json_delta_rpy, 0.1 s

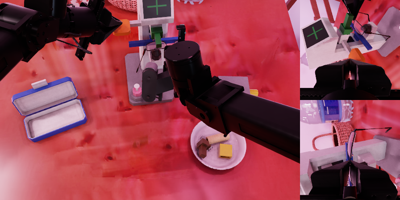R 434 -44 179, 90 19 -41, -41 1 -91, 2. L 453 77 243, 56 -61 -56, -39 41 -83, 0. Camera 0 0 711, 48 1 -88, 2 -100 0

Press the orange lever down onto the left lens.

{"right": {"position": {"x": -1.3, "y": -0.3, "z": -0.3}, "rotation": {"roll": -0.2, "pitch": 0.1, "yaw": 0.0}, "grip": 0.00}, "left": {"position": {"x": -0.7, "y": 0.7, "z": 1.6}, "rotation": {"roll": -0.1, "pitch": -0.3, "yaw": 0.0}}}
